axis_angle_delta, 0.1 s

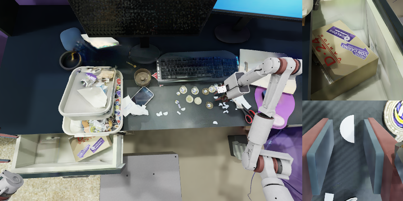R 536 -417 22, 0 0 -100, 100 6 0, 22. L 327 449 118, -16 -91 -39, -98 17 -1, 78. Camera 347 -52 704, 25 -4 -97, -4 -100 3

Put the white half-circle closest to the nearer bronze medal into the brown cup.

right position: 0.0 0.0 -0.3; rotation: 0.06 1.00 0.01 0.2
left position: 0.0 0.0 0.0; rotation: 0.25 0.74 0.62 0.1; gripper: 7.8
